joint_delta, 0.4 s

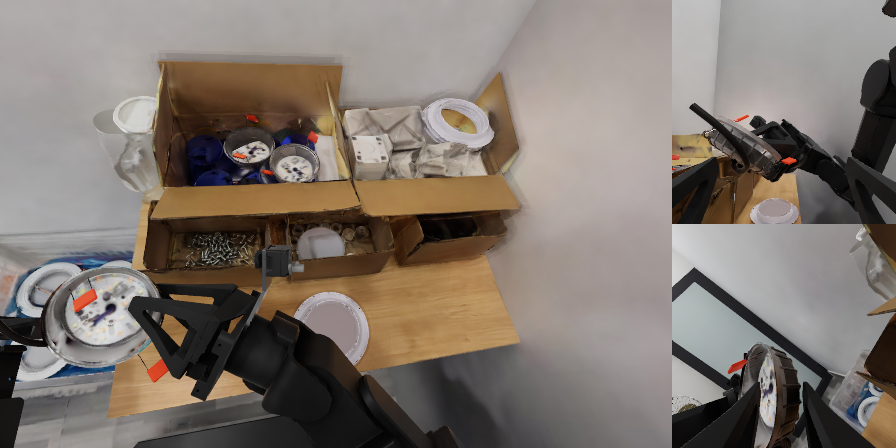R joints -9 26 27 -129 -88 -9 26, 336 -23 192, 49 86 15, 59 -20 -78, 32. L joints 32 -51 -65 112 45 -31 43, 277 75 185, 6 -84 54, -100 -7 0, 98. Camera 237 -144 503, 47 -19 -86, -14 -98 14

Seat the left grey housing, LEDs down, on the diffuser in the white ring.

R562465514513512591447468 L501498500491497498501501
